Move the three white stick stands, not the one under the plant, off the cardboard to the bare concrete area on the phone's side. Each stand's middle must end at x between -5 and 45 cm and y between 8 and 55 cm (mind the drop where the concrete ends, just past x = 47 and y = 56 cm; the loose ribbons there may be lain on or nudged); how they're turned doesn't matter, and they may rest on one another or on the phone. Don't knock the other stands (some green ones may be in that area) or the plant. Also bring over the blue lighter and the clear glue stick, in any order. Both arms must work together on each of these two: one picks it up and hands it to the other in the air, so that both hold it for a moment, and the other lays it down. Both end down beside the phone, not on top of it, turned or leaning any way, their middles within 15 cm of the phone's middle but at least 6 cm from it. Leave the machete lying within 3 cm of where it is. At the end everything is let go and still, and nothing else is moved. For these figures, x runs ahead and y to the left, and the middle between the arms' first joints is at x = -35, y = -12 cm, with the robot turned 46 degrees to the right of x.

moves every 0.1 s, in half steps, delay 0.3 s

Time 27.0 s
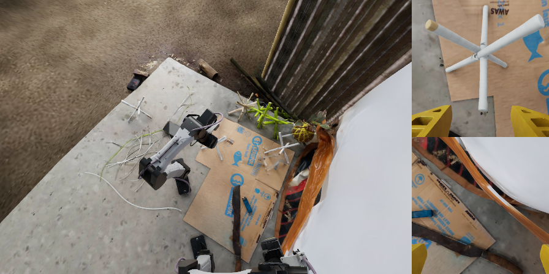C566 R573715224543589514528502404094 L511744350528595511581483444049

L513570499
L506560500498496506500
L504550501501496504500
L503546503
L499534502498496506500
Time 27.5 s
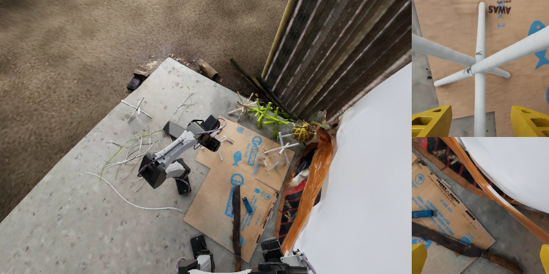C566 R573715224543589514528502404094 L515756350529595510580482443049

L496520501498496506500
L496510501
L496508501
L496508501503498503460
L496508501503498503460
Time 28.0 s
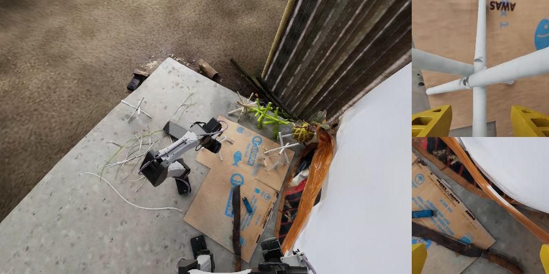C566 R573715224543589514528502404094 L517762351529595509580481444049

L496506501501498502472
L496502501501498502489
L496502501501498502490
L496502501501498502490
L496502501
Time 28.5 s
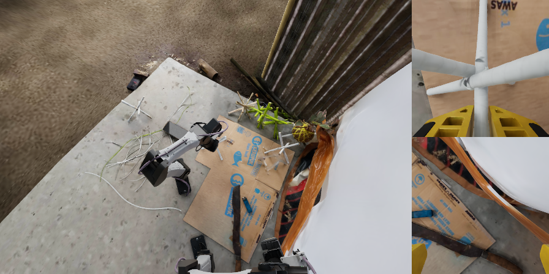C566 R573715224543589514528502404094 L516763350528595510581482444011

L496484501
L496464501
L497438503
L506412508
L519394515507502489490
